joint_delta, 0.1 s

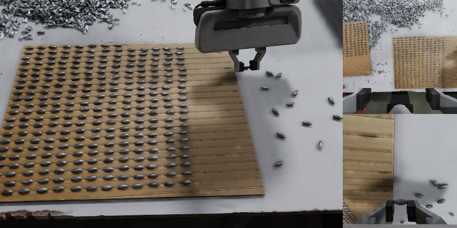R joints 2 29 4 -126 -4 122 47, 421 -191 44, -54 -8 -84, 13 -99 1, 17. L joints 0 -39 0 -159 0 120 46, 329 234 317, 1 0 -100, -1 -100 0, 78. Camera -4 -14 499, 56 -4 -83, -3 -100 3

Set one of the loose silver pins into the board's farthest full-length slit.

R512476511471510589525498
